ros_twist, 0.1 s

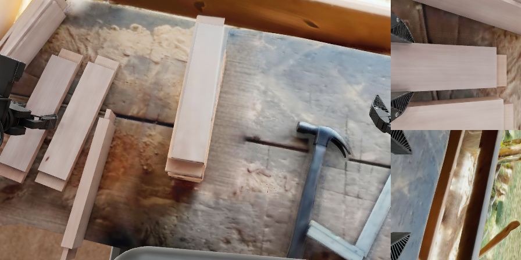R 484 -348 158, 80 17 -57, 23 -97 3, 108. L 339 436 18, 33 -7 -94, -19 -98 0, 70. Camera 152 26 922, 23 4 -97, 17 -99 0

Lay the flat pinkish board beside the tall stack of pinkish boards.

right_twist: {linear: {x: 0.000, y: 0.000, z: 0.000}, angular: {x: 0.00, y: 0.00, z: 0.00}}
right_gripper: {position: 0.108}
left_twist: {linear: {x: -0.010, y: -0.026, z: 0.201}, angular: {x: 0.00, y: 0.00, z: 0.00}}
left_gripper: {position: 0.029}
